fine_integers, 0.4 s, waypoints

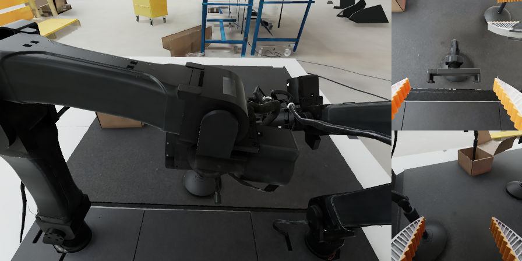R 257 -101 192, 33 87 -36, 93 -36 -2, 73. L 102 -11 244, 71 3 -71, 0 -100 -4, 90. Camera -207 -4 561, 76 2 -65, 2 -100 0
25731,-10130,19202,-17933,-12063,-12107,7289,10176,-1143,24356,-28710,184,-11907,9040

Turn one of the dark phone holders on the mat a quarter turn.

25731,-10131,19199,-17938,-12059,-12098,7222,11935,-1383,22265,-29039,5,-12035,9040
